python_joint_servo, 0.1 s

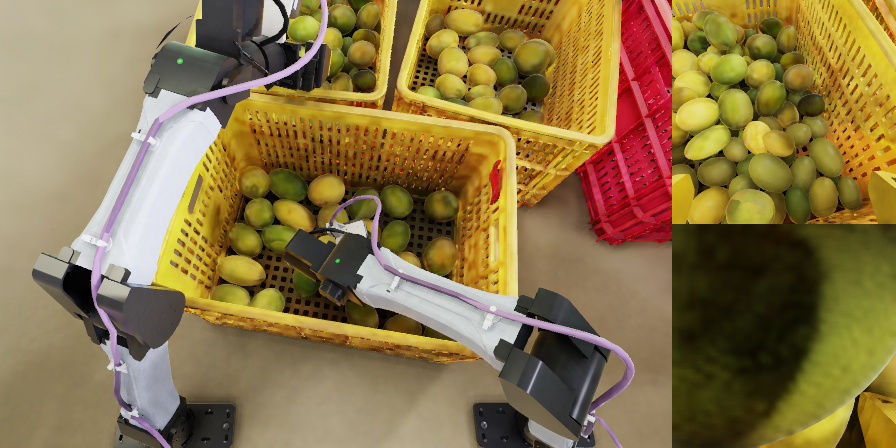R joints 57 119 89 -63 22 44, 258 -26 51, 29 -24 -93, 18 -94 30, 72. L joints -20 123 132 -44 3 -3, 552 103 299, 75 -32 -58, -35 -93 6, 86. Camera 85 36 753, 36 -1 -93, 0 -100 0
right.servo_j([0.994, 2.077, 1.557, -1.099, 0.378, 0.771])
right.gripper.move(0.072)
left.servo_j([-0.341, 2.139, 2.302, -0.775, 0.048, -0.046])
left.gripper.move(0.086)

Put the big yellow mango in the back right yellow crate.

right.servo_j([0.981, 2.078, 1.525, -1.045, 0.378, 0.742])
right.gripper.move(0.071)
left.servo_j([-0.362, 2.091, 2.359, -0.895, 0.000, -0.029])
left.gripper.move(0.087)
